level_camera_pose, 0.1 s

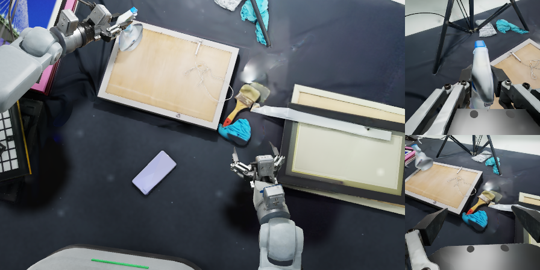R 142 1007 106, -13 59 80, 99 2 14, 101. L -231 1041 500, 62 57 53, 65 0 -76, 26. Camera 1246, 0 99 13, 100 0 0
R536752277487559580599502514101 L442760375562557553565500424026

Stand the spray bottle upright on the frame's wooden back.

L442761375562557554565500424060
